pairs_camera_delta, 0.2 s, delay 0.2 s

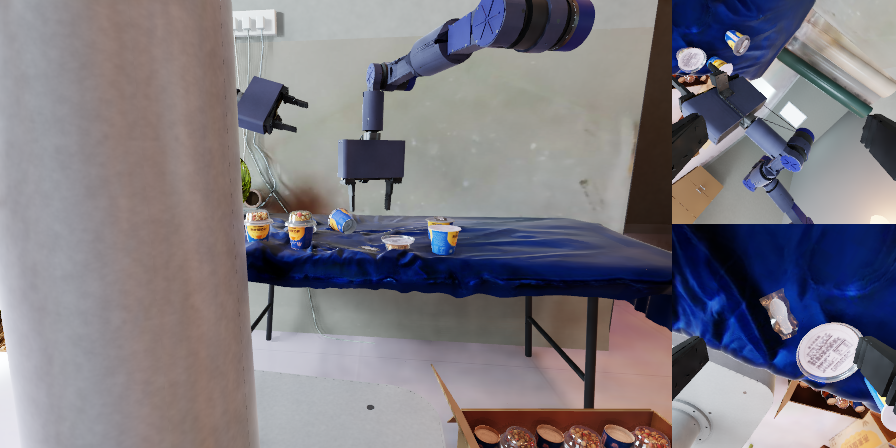R 80 -44 844, -1 98 20, 95 -6 32, 82. L -100 -281 948, 95 30 -6, 29 -85 44, 81. Camera 217, 0 -98 -18

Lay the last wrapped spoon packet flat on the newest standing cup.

R: position x=-4 y=+47 z=-1 rotation rx=-0.3 ry=-14.9 rz=-2.7 grip=+1 | L: position x=+0 y=+0 z=+0 grip=+1
